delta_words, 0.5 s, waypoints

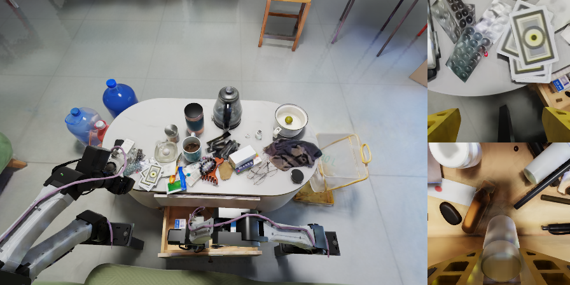R -78 1086 115, 0 100 3, 100 0 3, 26. L -342 787 298, 19 91 37, 89 0 -46, 66. Camera 901, -1 87 50, 100 1 0

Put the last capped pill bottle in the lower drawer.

R right 6 down 21 away 4 tipaway 2 tipright 1 close 6 L close 1
